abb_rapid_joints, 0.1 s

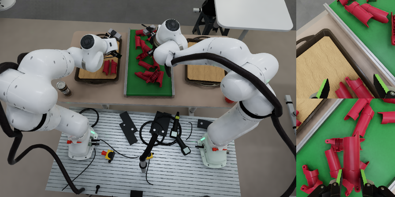R joints 26 2 13 -124 1 149 -3, 490 -18 132, 24 23 -94, 68 -73 0, 39. L joints -20 -16 -1 -156 -2 172 14, 490 237 128, 48 -16 -86, -49 -86 -12, 88. Camera -274 3 1085, 42 0 -91, 4 -100 1
T_ROB_R: MoveAbsJ [25.9,1.7,13.0,-124.5,0.6,149.3,-3.2], vmax, fine, tool0;
T_ROB_R: g_MoveTo 38.9;
T_ROB_L: MoveAbsJ [-19.6,-15.9,-1.1,-155.7,-1.7,172.0,13.9], vmax, fine, tool0;
T_ROB_L: g_MoveTo 87.7;

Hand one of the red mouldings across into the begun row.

T_ROB_R: MoveAbsJ [27.4,-3.1,15.3,-131.2,-23.8,157.3,22.8], vmax, fine, tool0;
T_ROB_R: g_MoveTo 0.0;
